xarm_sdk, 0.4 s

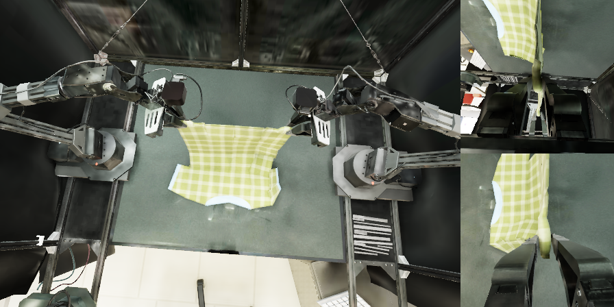R 37 -149 301, -6 62 -78, 100 1 -6, 12. L 37 145 302, -7 -62 -78, 100 -1 -8, 11. Camera -240 0 968, 28 1 -96, 7 -100 1
right.set_servo_cartesian([37.3, -149.3, 300.7, -175.6, -38.6, 88.1])
right.set_gripper_position(194)
left.set_servo_cartesian([37.5, 145.4, 302.3, -174.1, 38.2, 92.8])
left.set_gripper_position(190)

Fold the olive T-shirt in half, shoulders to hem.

right.set_servo_cartesian([128.1, -149.3, 199.1, -176.1, -37.9, 87.4])
right.set_gripper_position(0)
left.set_servo_cartesian([131.6, 145.2, 204.6, -174.7, 38.6, 93.8])
left.set_gripper_position(0)
